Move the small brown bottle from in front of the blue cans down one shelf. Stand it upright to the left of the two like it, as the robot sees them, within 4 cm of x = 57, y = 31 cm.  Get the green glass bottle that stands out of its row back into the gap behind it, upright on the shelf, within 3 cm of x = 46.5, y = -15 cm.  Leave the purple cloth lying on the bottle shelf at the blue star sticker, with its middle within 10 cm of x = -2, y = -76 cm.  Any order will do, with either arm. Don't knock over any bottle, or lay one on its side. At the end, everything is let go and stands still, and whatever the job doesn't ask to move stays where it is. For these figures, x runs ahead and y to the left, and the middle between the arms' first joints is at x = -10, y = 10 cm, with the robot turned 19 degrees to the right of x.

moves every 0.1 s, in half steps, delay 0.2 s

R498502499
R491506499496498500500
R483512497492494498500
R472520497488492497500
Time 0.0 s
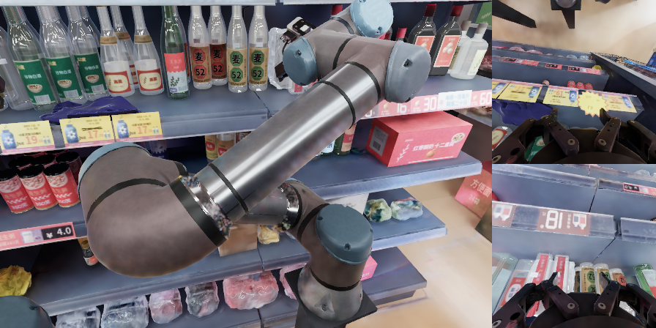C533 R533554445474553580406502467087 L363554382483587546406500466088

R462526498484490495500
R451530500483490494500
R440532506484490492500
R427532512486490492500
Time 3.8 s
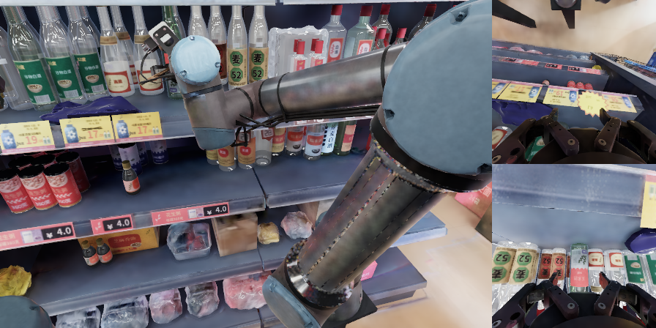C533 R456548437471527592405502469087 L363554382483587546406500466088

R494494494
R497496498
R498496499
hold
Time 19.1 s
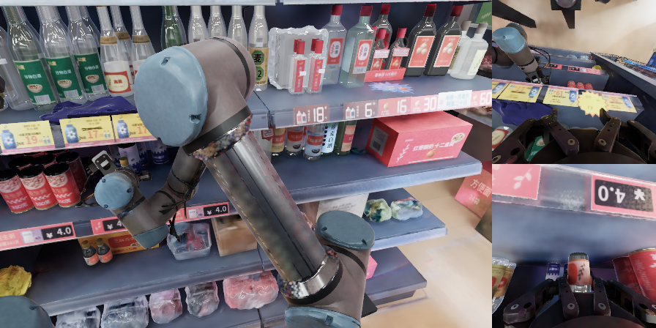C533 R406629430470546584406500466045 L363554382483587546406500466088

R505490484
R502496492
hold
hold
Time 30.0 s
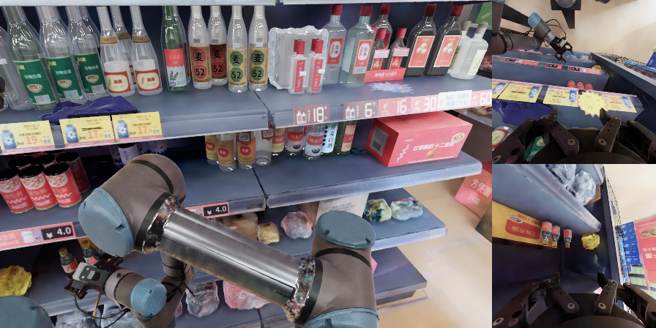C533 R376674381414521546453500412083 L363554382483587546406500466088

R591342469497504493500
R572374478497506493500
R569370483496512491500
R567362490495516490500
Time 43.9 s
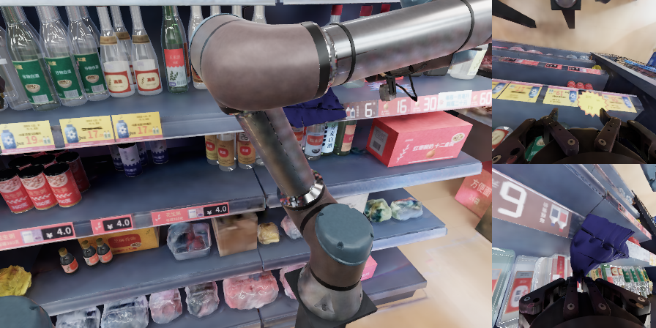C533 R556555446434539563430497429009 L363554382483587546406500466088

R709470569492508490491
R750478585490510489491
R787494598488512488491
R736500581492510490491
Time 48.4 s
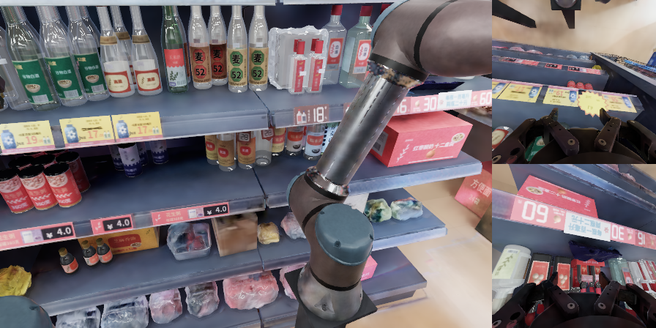C533 R665548469454544577414500449087 L363554382483587546406500466088

hold
hold
hold
hold
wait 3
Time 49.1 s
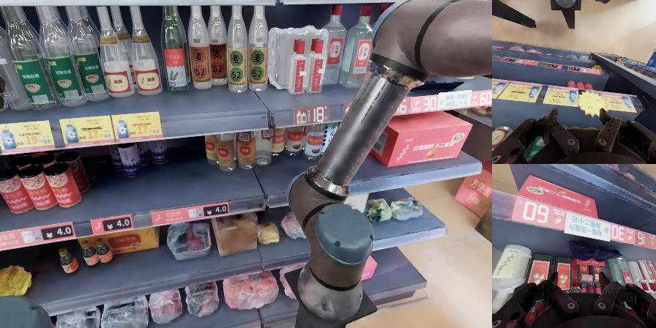C533 R665548469454544577414500449087 L363554382483587546406500466088

hold
hold
hold
hold
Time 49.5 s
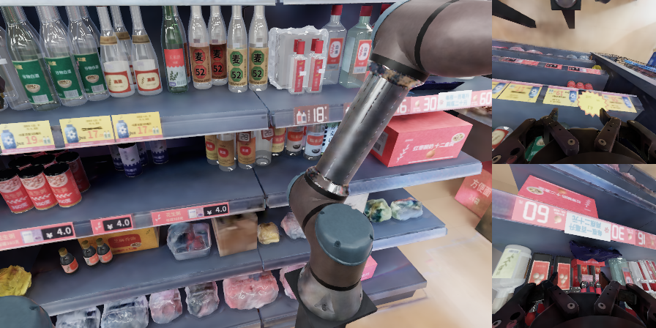C533 R665548469454544577414500449087 L363554382483587546406500466088

hold
hold
hold
hold
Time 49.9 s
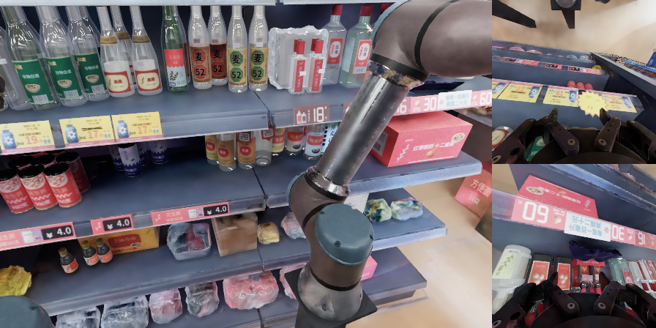C533 R665548469454544577414500449087 L363554382483587546406500466088

done
